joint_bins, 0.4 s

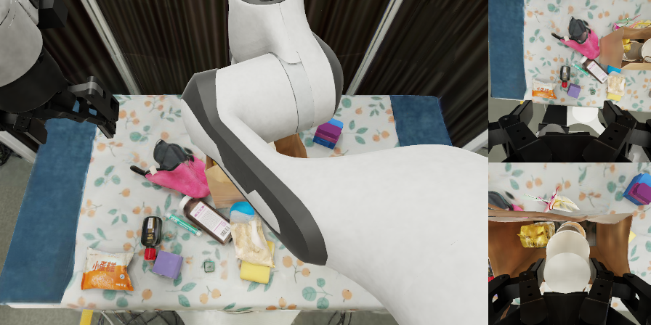R joints 13 2 11 -116 -1 118 -29, 511 -28 281, -1 -1 -100, 14 -99 0, 54. L joints 0 -27 -3 -120 -2 93 -56, 404 221 464, 0 -1 -100, 14 -99 0, 85. Camera 200 -25 860, 40 4 -92, 6 -100 -2

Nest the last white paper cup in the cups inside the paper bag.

128 136 128 115 128 147 128 162 128 128 128 128 128 128 128 254
